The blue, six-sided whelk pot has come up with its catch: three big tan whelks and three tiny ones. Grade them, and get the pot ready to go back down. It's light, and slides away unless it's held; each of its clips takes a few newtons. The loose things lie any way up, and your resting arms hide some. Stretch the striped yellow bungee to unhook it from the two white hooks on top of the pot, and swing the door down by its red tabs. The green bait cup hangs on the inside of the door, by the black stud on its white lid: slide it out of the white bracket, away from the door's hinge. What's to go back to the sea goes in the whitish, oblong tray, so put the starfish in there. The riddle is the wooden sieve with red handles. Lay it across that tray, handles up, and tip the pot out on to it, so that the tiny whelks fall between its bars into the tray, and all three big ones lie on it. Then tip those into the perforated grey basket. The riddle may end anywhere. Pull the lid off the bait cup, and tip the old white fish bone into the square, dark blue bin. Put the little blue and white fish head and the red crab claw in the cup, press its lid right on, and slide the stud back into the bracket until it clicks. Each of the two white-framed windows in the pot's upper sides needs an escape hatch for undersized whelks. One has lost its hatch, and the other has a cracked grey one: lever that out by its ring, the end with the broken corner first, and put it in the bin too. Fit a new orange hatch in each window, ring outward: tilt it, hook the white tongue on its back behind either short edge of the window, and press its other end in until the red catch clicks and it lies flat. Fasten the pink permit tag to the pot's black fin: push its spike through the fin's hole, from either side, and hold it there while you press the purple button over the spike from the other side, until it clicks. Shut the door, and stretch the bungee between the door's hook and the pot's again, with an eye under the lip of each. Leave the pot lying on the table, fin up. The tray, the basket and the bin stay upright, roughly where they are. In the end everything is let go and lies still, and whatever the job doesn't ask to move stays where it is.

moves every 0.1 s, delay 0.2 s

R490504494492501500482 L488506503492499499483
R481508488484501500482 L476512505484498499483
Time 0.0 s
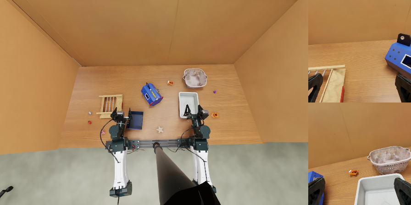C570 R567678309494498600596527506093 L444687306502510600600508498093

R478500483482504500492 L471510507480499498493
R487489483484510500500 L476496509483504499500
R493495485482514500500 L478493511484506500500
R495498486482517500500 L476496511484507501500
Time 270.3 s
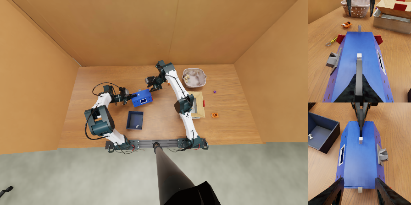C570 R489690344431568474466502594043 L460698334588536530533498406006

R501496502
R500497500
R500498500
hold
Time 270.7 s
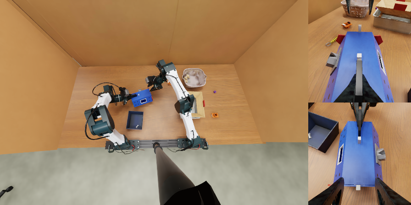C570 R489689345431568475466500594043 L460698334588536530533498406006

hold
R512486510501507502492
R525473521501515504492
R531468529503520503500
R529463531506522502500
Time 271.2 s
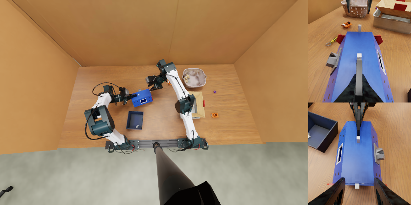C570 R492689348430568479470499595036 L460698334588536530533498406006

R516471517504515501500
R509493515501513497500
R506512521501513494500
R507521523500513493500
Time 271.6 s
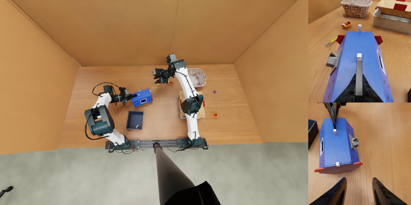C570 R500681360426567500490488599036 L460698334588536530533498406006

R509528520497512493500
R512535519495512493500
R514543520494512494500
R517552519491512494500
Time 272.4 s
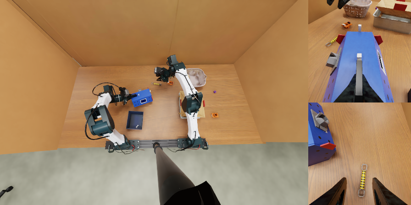C570 R506698373434574513507489599036 L460698334588536530533498406006

R517548506490508498500
R514541503491507498500
R505536501492505499500
R499533499493504499500
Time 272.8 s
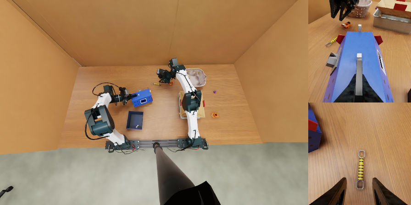C570 R512709377436576513515496599036 L460698334588536530533498406006

R495531498494503499500
R495529497494502499500
R495527496494502499500
R495525496495502499500
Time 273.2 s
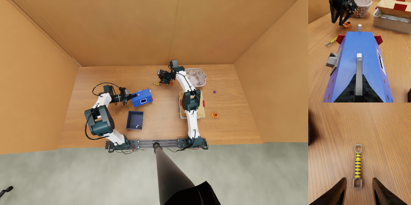C570 R512714378437576513517498598036 L460698334588536530533498406006

R494523497495502499500
R494523495495501499500
R493524495495501499500
R493519496496500499500
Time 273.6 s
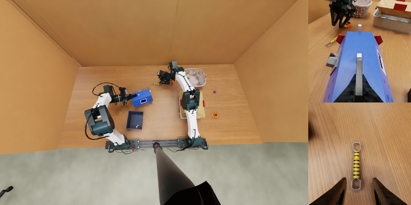C570 R512718379437577513519499598036 L460698334588536530533498406006

R493516495496500499500
R493513495497500500500
R492510495
R492509495
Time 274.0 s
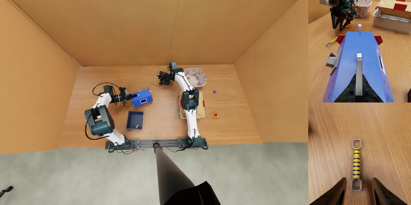C570 R513720379437577512519501598036 L460698334588536530533498406006

R493509494497500500500
R493509494497500500500
R495508495
R497506497
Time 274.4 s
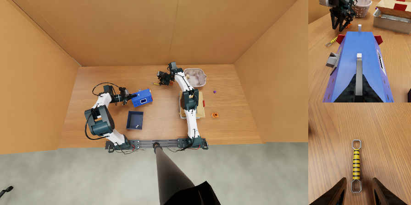C570 R511721379437577512519501598036 L460698334588536530533498406006

R500505498
R501503500
R501502500
hold
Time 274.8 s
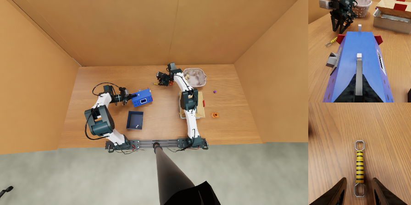C570 R511723378437577511519502598036 L460698334588536530533498406006

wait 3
R499502501 L500492500
R497505501 L500483500
R493509501 L507481500501502500494
R490513501 L514479503503504500494
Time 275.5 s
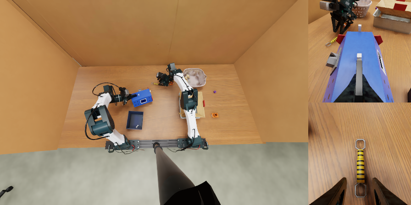C570 R510723378437577511520502598036 L461697333588537530533496406006

R487516500 L525481504504507499494
R485517500 L536483503503510498494
R489510501 L541484503503512497494
R494502502 L541485503503512496494
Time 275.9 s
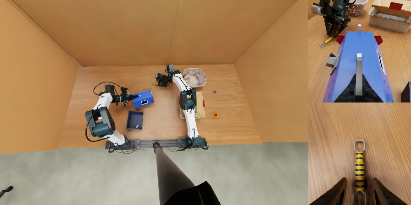C570 R507729378437577510519504598036 L467696331589540523527496404006

R496502502 L540485505503511496494
R497502502 L538486506503510495494
R497502501 L529487507502507495494
R497502502 L525488508501506494494
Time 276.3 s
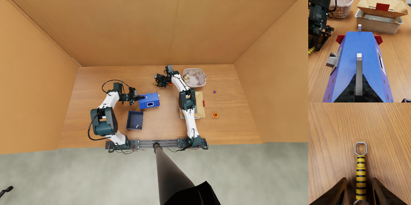C570 R507729378437577510519503598036 L479696329591541512514497401006

R498502501 L522489509501506494494
R498502501 L522490509501506494494
L518491509501504493494
L512495509501503493494
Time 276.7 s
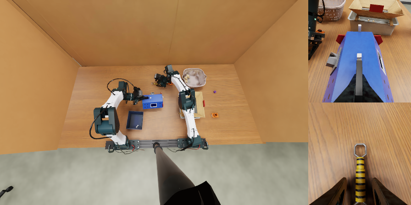C570 R506729379437577511519503598036 L485696328591541506508497400006

L508497508500502494494
L507500507500502494494
L507502507500501494494
L506504507500501495494
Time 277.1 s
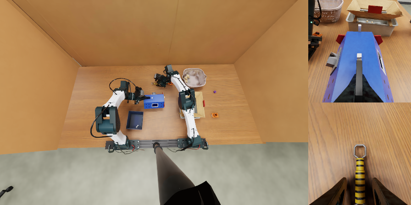C570 R506729379437577511519502598036 L487697329591540505507497400006

L506507503498501495494
L505507501497502495494
L505506501497502495494
L505506501497502496494
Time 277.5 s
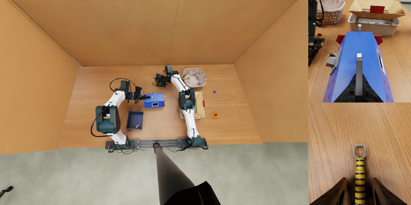C570 R506729379437577511519502598036 L487697330592539507507500400006

L504505501497501497494
L504505501497501497494
L504505501497501497494
L504504501498501497494
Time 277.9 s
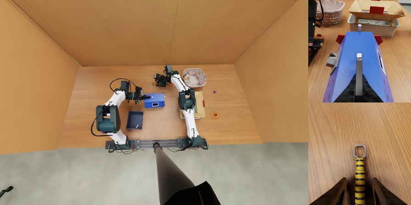C570 R506729379437577511519502598036 L488697330592538506507499400006

L503503501
L502503501
L502503501
L502503501
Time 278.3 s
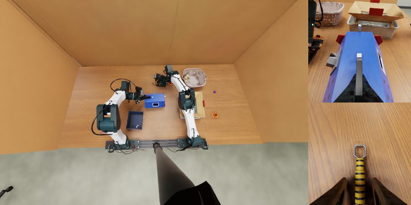C570 R506729379437577511519502598036 L488698330593536505506498400006

L501503500
L501503500
L500503500
L500503500
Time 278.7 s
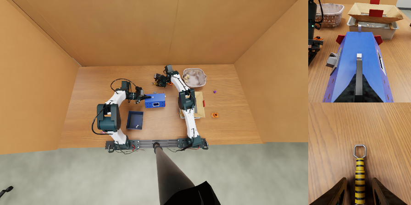C570 R506729379437577511519502598036 L489698331594534505506498400006

L500503500
L500503500
L500503500
L500503500
R501501499500500499464 L500503499
R500501499500500499464 L500503499
R500501497498500500488 L499503499
R500501497498500500490 L499503499
R500500498499499500490 L499503499
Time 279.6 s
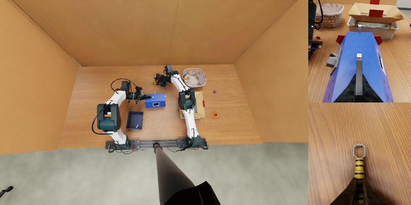C570 R506729379437577512520501598011 L489698331594534505506498400006

R500500498499499500489 L499503499
L499503499
L499503499
L499503499
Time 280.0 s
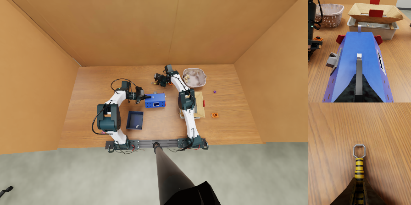C570 R506729379437577511520502598011 L489698331594534505506498400006

L499503499
L499502499
L499503499
L499502499
L499502499
L499502500
L499502500
L499502500
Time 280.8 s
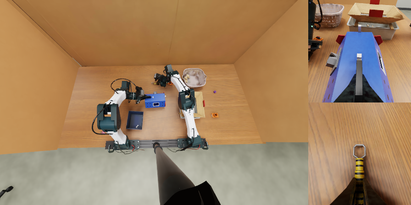C570 R506729379437577510519502598011 L489698331594534505506498400006

L499502500
L499502500
R503485498 L499502500
R506470496 L499502500
R506452489502499498490 L499502500
R505434485505498498490 L499502500
R503417483509497497490 L499502500
R499420494513497500490 L499502500
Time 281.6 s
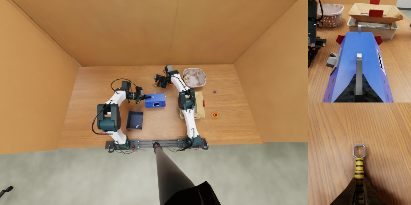C570 R508728371441581501518513597011 L489698331594534505506498400006

R497415493514496501490 L499502500
R500419482512495499490 L499502500
R502418474511495497490 L499502500
R500428484513496499490 L499502500
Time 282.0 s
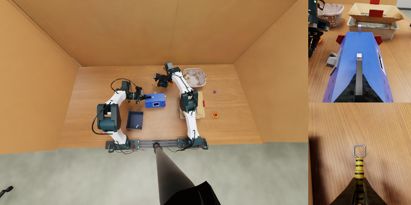C570 R508713364444583498514512598011 L489698331594534505506498400006

R500429480513495499490 L499502500
R502433470511495497490 L499502500
R503439463510494496490 L499502500
R502440463512494497490 L499502500
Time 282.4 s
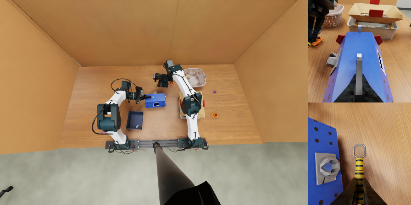C570 R508700355449586497509509599011 L489698331594534505506498400006

R503446466512494498490 L499502500
R504460467511495497490 L499502500
R504471469510495497490 L499502500
R504477471509496497490 L499502500
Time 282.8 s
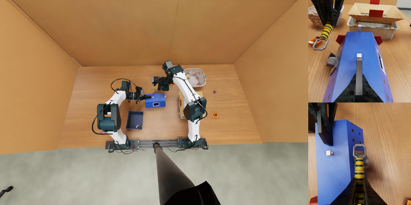C570 R508690341455589495501506600011 L489698331594534505506498400006

R503476479510497499490 L499502500
R503474488511498501490 L499502500
R502477495510499503490 L499502500
R500481499510500503490 L499502500
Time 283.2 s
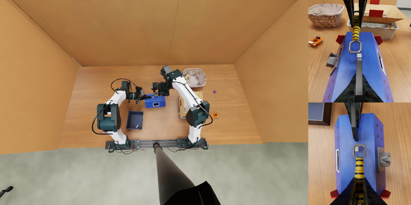C570 R508691333460591493497507600011 L489698331594534505506498400006

R499484500509500503490 L499502500
R499483499509500503490 L499502500
R499481500509500504490 L499502500
R500482499509501504490 L499502500
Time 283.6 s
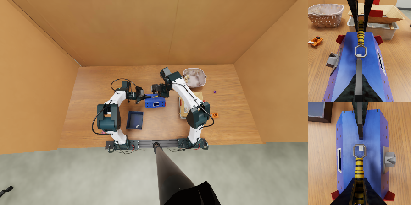C570 R508694332461592493496506600011 L489698331594534505506498400006

R500483499508501503490 L499502500
R499480500508501504490 L499502500
R499476500508501504490 L499502500
R499475500508501504490 L499502500
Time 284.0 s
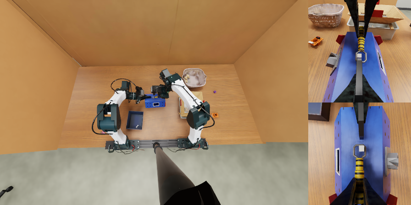C570 R508697332461592494495505600011 L489698331594534505506498400006

R499475500508501504490 L499502500
R500475500507501504490 L499502500
R500474500507501504490 L499502500
R499475500507501504490 L499502500
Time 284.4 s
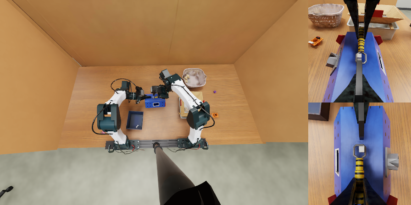C570 R508697332461592495495504600011 L489698331594534505506498400006

R499480500505501503490 L499502500
R498486500503501503490 L498502501
R499495501 L499502501
R499501501 L499502501
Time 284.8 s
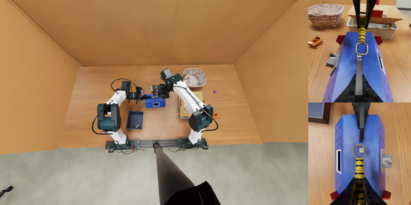C570 R508690331459591501496497600011 L489698331594534505506498400006

R499502501 L499502500
R499502501 L499502500
R500502501 L499502500
R500502500 L499502500
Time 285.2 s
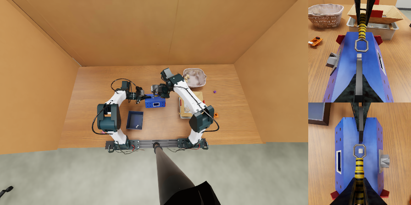C570 R507690331458591501496497600011 L489698331594534505506498400006

R500502501 L499502500
R500502501 L499502500
R500502501 L499502500
R501502501 L499502500
R501502501 L499502500
R500504501 L499502500
R500507502 L499502500
R500509501 L499502500
R501512500 L499502500
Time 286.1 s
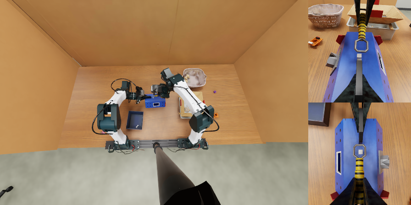C570 R507690332457590502496497600011 L489698331594534505506498400006

R501512500 L499502500
R501512500 L499502500
R501510500 L499502500
R501509499 L499502500
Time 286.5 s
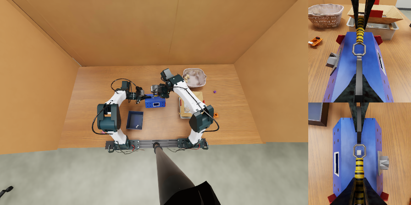C570 R507692332457590502496496600011 L489698331594534505506498400006

R501507500 L499502500
R501507499 L499502500
R501507500 L499502500
R501507499 L499502500
R501506500 L499502500
R501504500 L499502500
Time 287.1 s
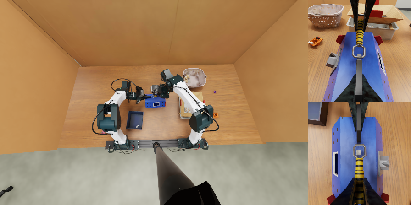C570 R507693332457590501496497600011 L489698331594534505506498400006

L499502500
L499502500
L499502500
L499502500
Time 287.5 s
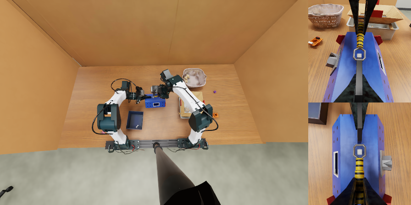C570 R507694332458591500496498600011 L489698331594534505506498400006

L499502500
R501502500 L499502500
R501504500499500499490 L499502500
R501506500 L499502500
R500507500498500499490 L499502500
R500507500 L499502500
R500508500498500499490 L499502500
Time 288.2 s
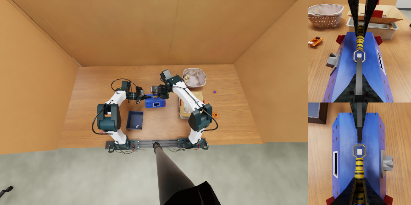C570 R507696332458591499496499600011 L489698331594534505506498400006

R501505500 L499502500
R501503500 L499502500
L499502500
L499502500
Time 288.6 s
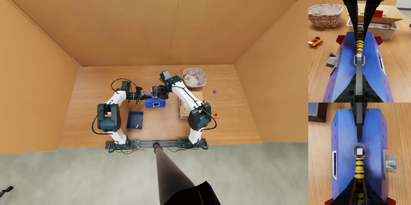C570 R507698332459591498496501600011 L489698331594534505506498400006

L499502500
L499502500
L499502500
L499502500
L499502500
L499502500
L499502500
L499502500
L499502500
R502500500 L499502500
R504500500 L499502500
R505500501 L499502500
R507499501 L499502500
R509497502 L499502500
R510497501 L499502500
R511495501 L499502500
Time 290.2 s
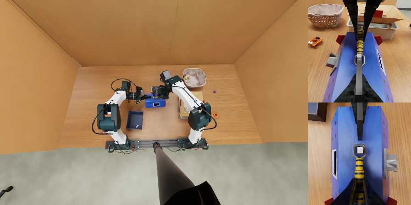C570 R508698332459591497496501600011 L489698331594534505506498400006

R511493500 L499502500
R513491501 L499502500
R515490501 L499502500
R516488501 L499502500
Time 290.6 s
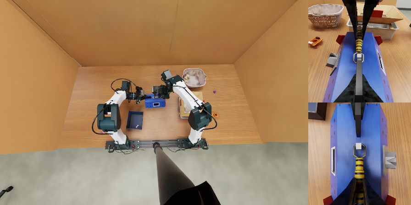C570 R509698332458591497496501600011 L489698331594534505506498400006

R516487501 L499502500
R515487501502500498490 L498502500
R513488502503500498490 L498502500
R512488502503500498490 L497502501
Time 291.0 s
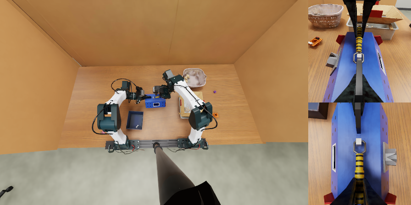C570 R511698332457590495496503600011 L489698330594534504505498400006

R511488502503500498490 L497502501
R511488502503500498490 L497502501
R510488502504500498490 L498502501
R508489502504500498490 L497502501
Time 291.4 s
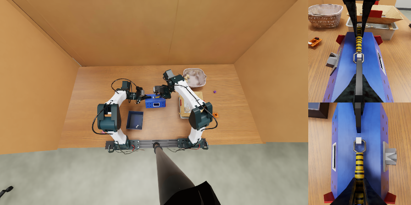C570 R512698332457590495495504600011 L490698330594534504505498400006

R506489502504500498490 L497502501
R505490503504500499490 L497502501
R502491503503500500490 L496502502
R500492503 L495502502
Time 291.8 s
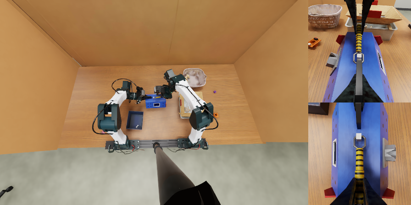C570 R514697332460591495495503600011 L490698330594534503504498400006

R499493503 L496501502
R499494503 L496501502
R498494503 L496501502
R498494503 L496501502
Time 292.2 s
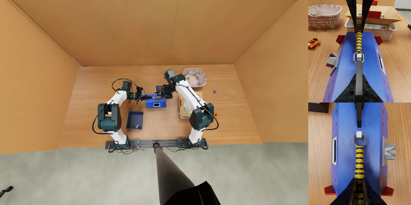C570 R514696332461592496495502600011 L490698330594534503504498400006

R498494503 L496501502
R498494503 L496501502
R498495503 L496501502
R498495502 L497501502
R498496502 L497501501
R498496501 L498501501
R498496500 L498501501
R498497500
R498497500
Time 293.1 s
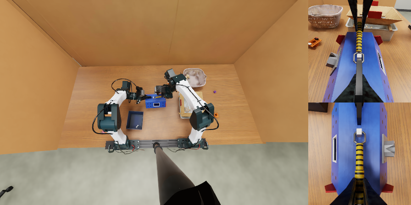C570 R514696332461592496495502600011 L490698330594533504505497400006

R498497500
R498497499
R498497500
R498497500
R498497500
R498497500
R498497500
R498498500
R498498500
R498498500
R497499499500500504490
R496501499500500506490
R496503498500500508490
R497505497499500509490 L500503500
R500514495497500507490 L502502498
R499515495497499508490 L503502498
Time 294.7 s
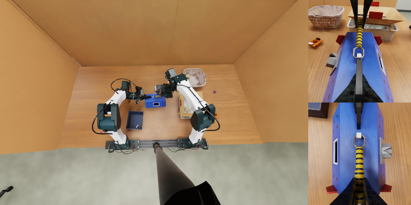C570 R514694333455589499496500600011 L489697331594533505506498400006

R500514495497499508490 L503501498
R500514495497499508490 L503501498
R500514495497499508490 L503501498
R500514494497499508490 L503501498
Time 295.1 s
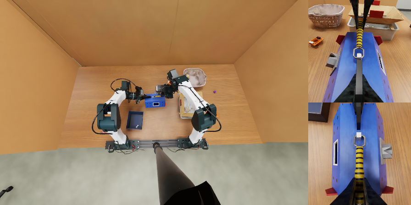C570 R513696333448586498496500600011 L488698331594534505506498400006

R500514494497499508490 L503501498
R500514494497499508490 L503501498
R500513494497499506490 L503501498
R501512494497500504490 L503501498
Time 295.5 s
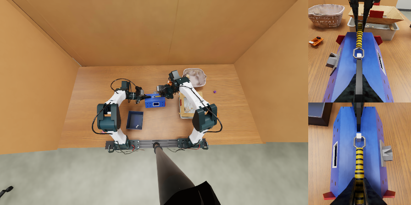C570 R513697333442582498496500600011 L488698331594534505506498400006

R501511494497500503490 L503501498
R501511494497500502490 L503501498
R501511494497500502490 L503501498
R501511494497499502490 L503501498
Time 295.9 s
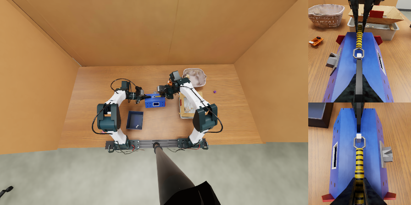C570 R513697333440580498496499600011 L488698331594534505506498400006

R501510495496500501490 L503501498
R501510495497499500490 L503501498
R500509495 L503501498
R501508495497499499490 L503501498
